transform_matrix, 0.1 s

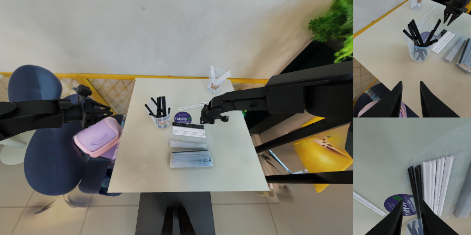R 533 -142 74, 4 19 -98, -97 23 1, 25. L 467 292 264, 47 -62 -63, -79 -61 0, 25. Base. Camera 219 25 654, 50 -2 -87, 0 -100 3
right matrix: -0.230 -0.972 0.041 0.533 -0.953 0.234 0.194 -0.142 -0.198 0.006 -0.980 0.074; gripper: 0.025
left matrix: 0.383 -0.793 0.473 0.467 -0.494 -0.609 -0.621 0.292 0.780 0.004 -0.625 0.264; gripper: 0.025
base: 0.000 0.000 0.000

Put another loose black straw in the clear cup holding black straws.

right matrix: -0.154 -0.988 0.021 0.527 -0.963 0.155 0.220 -0.146 -0.221 0.014 -0.975 0.058; gripper: 0.026
left matrix: 0.383 -0.794 0.473 0.468 -0.494 -0.608 -0.621 0.292 0.780 0.004 -0.625 0.264; gripper: 0.026
